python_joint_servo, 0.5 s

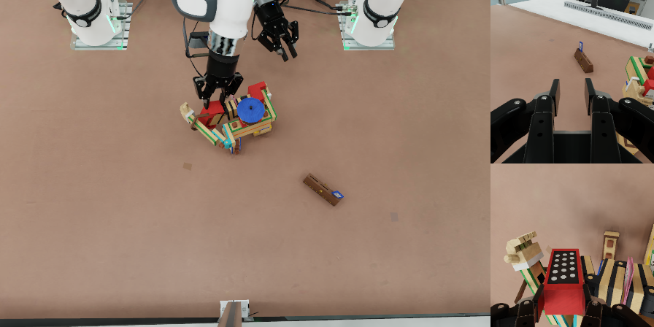R joints 72 17 -18 -108 -25 124 -134, 426 -54 221, 36 -22 -91, -33 88 -34, 45. L joints -51 12 -35 -135 65 87 -157, 265 171 223, 85 43 -31, 48 -87 11, 30. Camera 885 16 1050, -32 2 -95, 1 100 2
right.servo_j([1.264, 0.301, -0.306, -1.878, -0.443, 2.165, -2.332])
right.gripper.move(0.045)
left.servo_j([-0.897, 0.204, -0.606, -2.353, 1.133, 1.523, -2.740])
left.gripper.move(0.030)

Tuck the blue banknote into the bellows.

right.gripper.move(0.004)
left.servo_j([-0.748, -0.233, -0.476, -2.619, 0.969, 2.008, -2.480])
